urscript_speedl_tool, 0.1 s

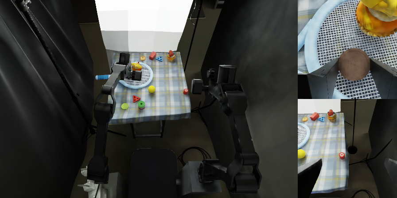R 272 644 486, -1 65 76, 100 3 -1, 86. L -132 890 736, 9 84 54, 99 -1 -15, 38. Camera 927, 0 85 53, 100 0 0

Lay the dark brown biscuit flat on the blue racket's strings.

speedl(in_tool([0.000, 0.000, 0.000, 0.00, 0.00, 0.00]), a=5) # right
rq_move(0) # right
speedl(in_tool([-0.011, 0.002, 0.015, 0.00, 0.00, 0.00]), a=5) # left
rq_move(173) # left
